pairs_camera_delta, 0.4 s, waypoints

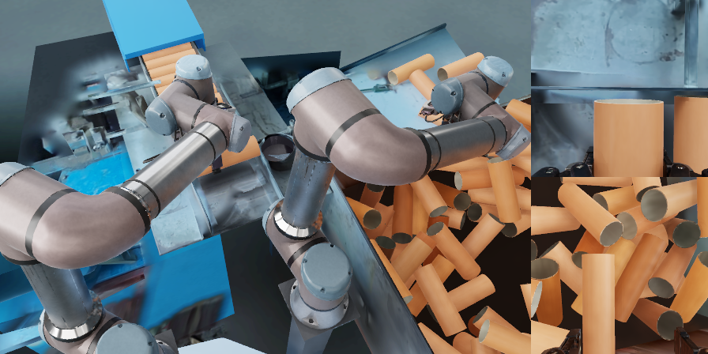R 466 -53 1299, -18 62 77, -94 11 -31, 87. L -142 -37 1273, 7 67 74, -38 -66 64, 56. Camera 1390, 0 -55 -84

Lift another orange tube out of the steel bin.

R: position x=+40 y=+84 z=+52 rotation rx=-0.4 ry=+1.1 rz=-2.3 grip=+1 | L: position x=+0 y=+0 z=+0 grip=-40
